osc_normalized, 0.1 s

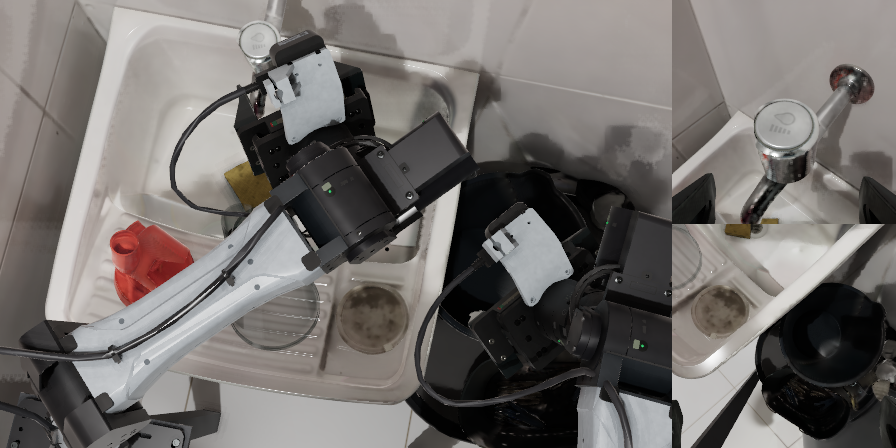R 243 -192 204, 25 32 -91, 76 -65 -1, 98. L 376 67 306, 72 55 -43, 60 -80 -2, 72. Camera 111 -35 1073, 18 4 -98, 19 -98 0

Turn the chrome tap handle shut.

[0.000, 0.000, 0.000, 0.000, 0.000, 0.000, -1.00, 0.020, 0.019, -0.018, 0.004, 0.009, 0.011, -0.48]
